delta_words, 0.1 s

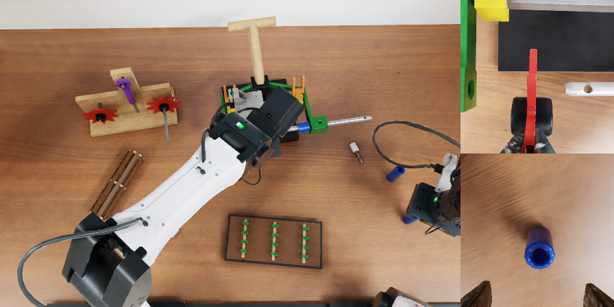R 385 793 183, 6 99 13, 90 0 -44, 50. L 27 715 318, 1 88 47, 99 -7 11, 4. Camera 881, -2 93 37, 100 2 0

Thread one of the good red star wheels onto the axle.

R right 0 open 1 L left 1 down 17 away 7 ccw 1 tipleft 3 close 4
